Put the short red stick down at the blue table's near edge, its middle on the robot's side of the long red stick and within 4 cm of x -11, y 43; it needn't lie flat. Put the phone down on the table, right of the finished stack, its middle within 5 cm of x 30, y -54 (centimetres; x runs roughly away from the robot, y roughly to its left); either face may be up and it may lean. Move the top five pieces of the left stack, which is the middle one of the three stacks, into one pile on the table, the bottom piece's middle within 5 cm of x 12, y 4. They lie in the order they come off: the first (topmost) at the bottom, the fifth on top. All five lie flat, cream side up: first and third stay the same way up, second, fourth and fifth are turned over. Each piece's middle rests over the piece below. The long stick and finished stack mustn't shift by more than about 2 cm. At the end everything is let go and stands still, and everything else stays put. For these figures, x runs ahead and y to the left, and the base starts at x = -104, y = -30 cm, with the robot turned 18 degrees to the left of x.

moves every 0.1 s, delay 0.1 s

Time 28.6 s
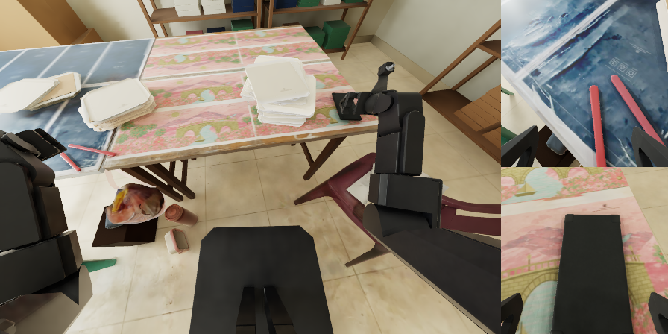C562 R599585367502558581600500497099e598593258 L349573310430556545562517576074e394583220

R505483489 L503493502488511511500
R504485490 L503498501490509508500
R505485492 L503495502493508506500
R507486493 L500492501494506506500
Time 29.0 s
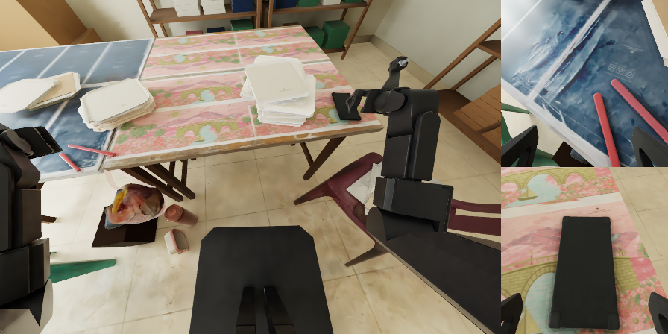C562 R599581363502558582600500497099e600593256 L349573310430556545569534564074e387575216

R507487493 L501492502494506506500
R506488493 L502494502494507506500
R505487493 L502494501494507506500e486480494
R505489495 L502495501497504505500e489483496
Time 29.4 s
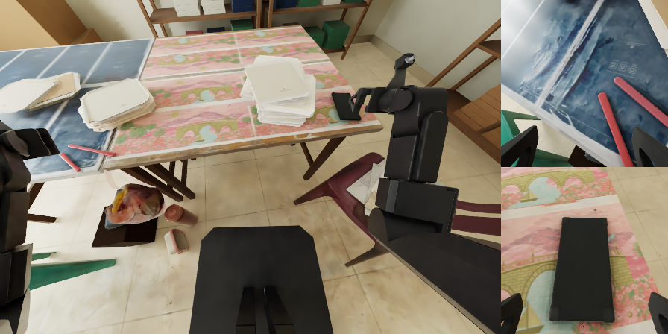C562 R600580362503558582600500497099e600593255 L349573310430556545571542557074e383569214

R505492497 L502493503483515515500
R505494498 L504494503468528523500
R505494498 L500491500462532529500
R505494498 L500491501463531529500
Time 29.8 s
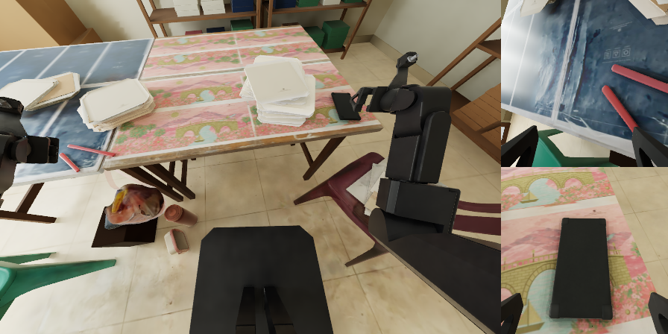C562 R600579361503557582600500497099e601593255 L349573310431556546569570519074e375554210

R505494498 L500494502478518517500
R504495499 L500494502494505505500
R502498500 L501497502
R501499500 L500497502
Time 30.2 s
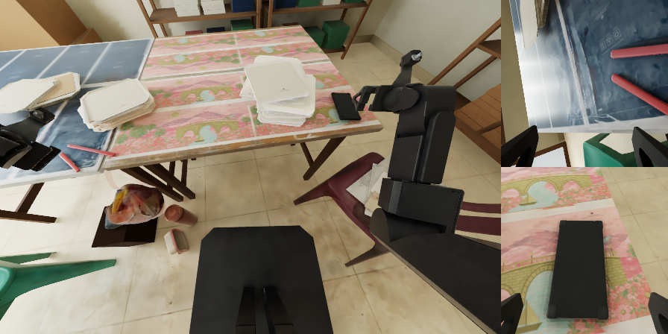C562 R601577361503557582600500496099e601593255 L350572310430555546554582484074e369535211

L500497502
L500497502
L500498501
L500498501
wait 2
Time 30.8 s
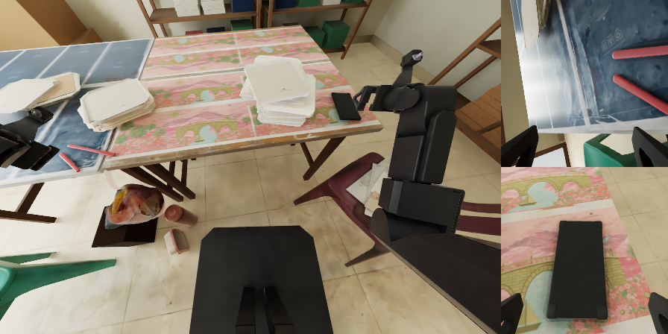C562 R601577361503556582600500496099e601593255 L350571310430555546554582484074e369535213

hold
L504498515500502502500
L507496530500504503500
L507494538499506504500
L501494523499504503500
L501499521499503503508
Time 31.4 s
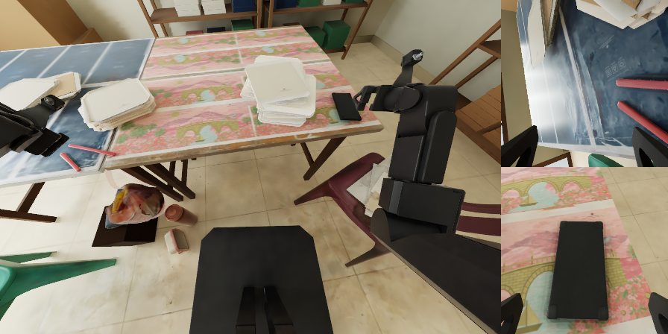C562 R601577361503556582600500496099e601593254 L353569323433553552552584483074e368534222

L503502527497504504508
L505495538500505502505
L502500523
L502505521499502501505
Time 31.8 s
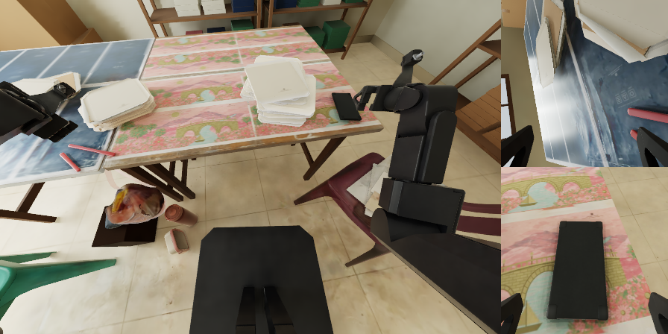C562 R601577361503556583600500496099e601593254 L354566334434551556548585479082e369539231

L504505528498504504500
L508501538501505502500
L504502522
L502505521499502501500
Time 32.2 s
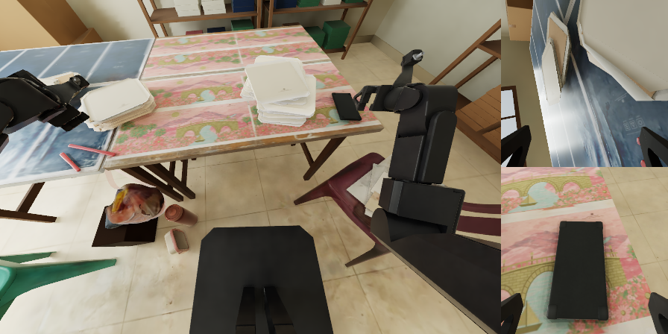C562 R601577361503556583600500496099e601593254 L357566346436548560543587476086e372544240

L504506528498504503500
L507504537499504502500
L504505523
L502506522499502502508
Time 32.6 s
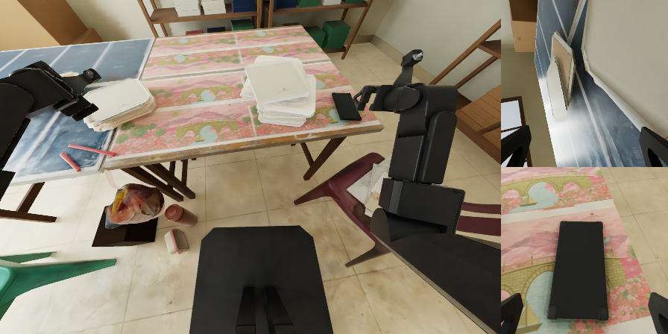C562 R601577361503556583600500496099e601593254 L359566356438547563539588473086e375547249

L503506528499504503508
L508506537499505502505
L505505523499503502500
L503507521499502501505
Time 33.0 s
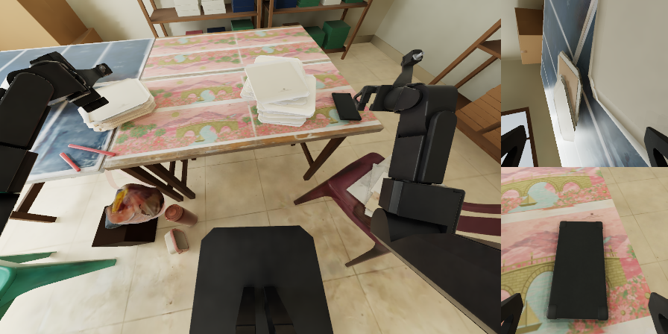C562 R601577361503556583600500496099e601593254 L361566369441544567534589471094e379548260

L504507528499504503500
L507506536499504503500
L505506523499502502500
L501518517498501501500
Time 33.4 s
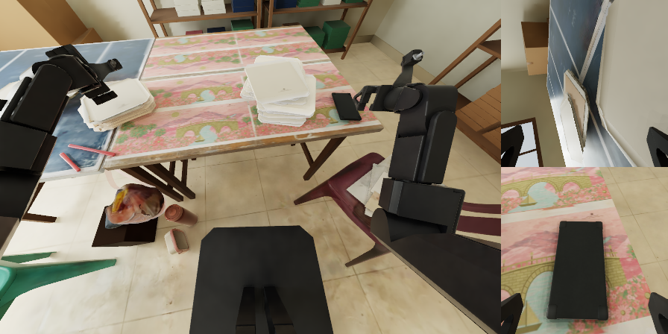C562 R601577361503556583600500496099e601593254 L363566379443542570529591470098e383547268

L500526519498503502500
L501533513
L501532503
L497522497
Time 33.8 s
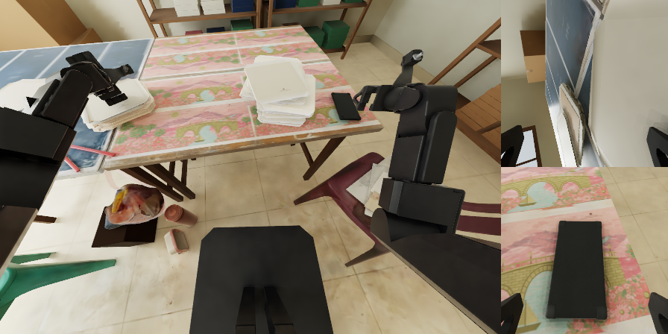C562 R601577361503556583600500496099e601593254 L364574386445542572528591469098e387548273

L497517495497499501500
L502514490497499501500
L507514485497499501500
L511514482497501501500
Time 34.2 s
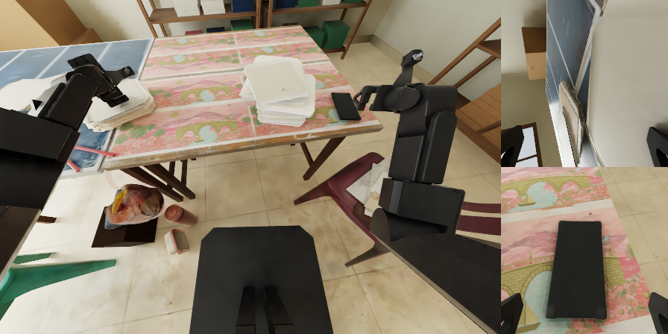C562 R601577361503556583600500496099e601593254 L364575385443541571528591470098e387549273

L513515481497502501500
L513514480497501501500
L514513481497501501500
L514513481497502501500
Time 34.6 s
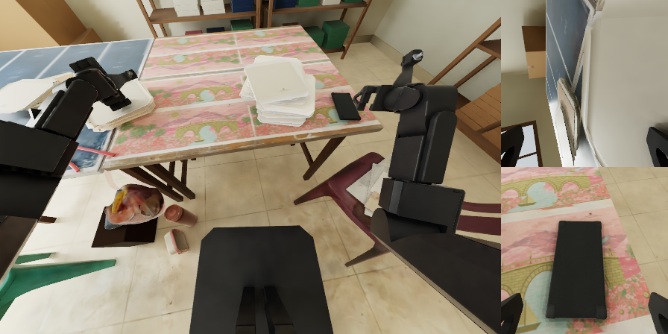C562 R601577361503556583600500496099e601593254 L368575380443541571528591470097e385552268

L513513481498502501500
L513514480497502501500
L514514481497501500500
L509514487497501501500
